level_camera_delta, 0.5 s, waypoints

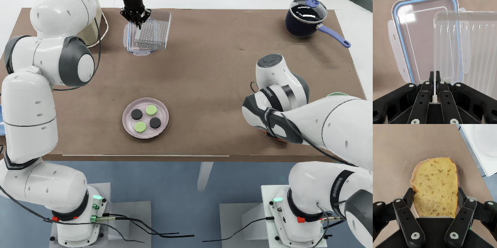R 352 878 417, 34 92 -19, -45 -2 -89, 71. L -204 817 888, 3 100 -1, 99 -3 -10, 6. Camera 911, 1 89 45, 100 -1 0

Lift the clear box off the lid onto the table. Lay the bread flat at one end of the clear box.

R464429528499459501501 L652499412500526498494
